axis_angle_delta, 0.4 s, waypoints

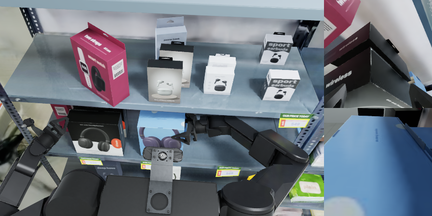R 447 -26 181, 5 96 -28, 100 -5 1, 84. L 392 419 239, 94 -28 -17, -3 -59 81, 72. Camera -257 -20 1124, 65 4 -76, 7 -100 0

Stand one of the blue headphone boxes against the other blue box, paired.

right position: -0.2 0.2 -0.8; rotation: 0.00 0.97 0.26 1.0; gripper: 4.4
left position: 0.1 0.0 -0.1; rotation: 0.04 -0.69 -0.73 0.7; gripper: 7.2
